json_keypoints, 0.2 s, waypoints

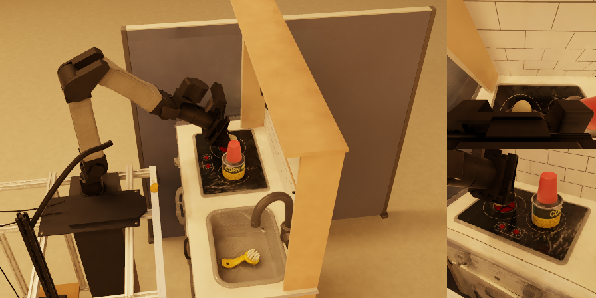R 403 81 99, 86 1 -52, 2 -100 0, 42. Camera 229 -1079 1074, 11 75 -65, 99 -14 0
{"arm": {"points": [300.6, 79.0, 161.3, 402.9, 111.9, 99.3, 403.8, 49.7, 99.2]}}

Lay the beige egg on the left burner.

{"arm": {"points": [300.3, 81.3, 157.5, 402.9, 97.2, 95.2, 403.0, 65.3, 95.4]}}
